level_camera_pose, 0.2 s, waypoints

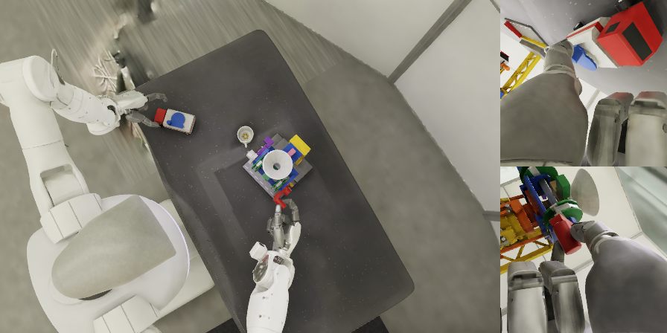R 90 1059 54, -33 -36 87, -52 -70 -49, 15, tips -45 -86 192, -43 -107 192, -23 -77 97, -4 -81 91, 15 -88 82. L -345 1239 398, 54 83 -16, 27 1 96, 85, tips -56 51 200, -56 151 198, -21 75 100, -1 76 94, 18 83 84. Camera 1322, 0 99 16, 100 0 0
R522765264467464587448430451015t500500500i500500500m500500500r500500500l500500500 L414810350554583484527501596085t500500500i500500500m500500500r500500500l500500500

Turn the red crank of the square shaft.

R522765264466464587448430451009 L414810349554583484527501596088i500499500
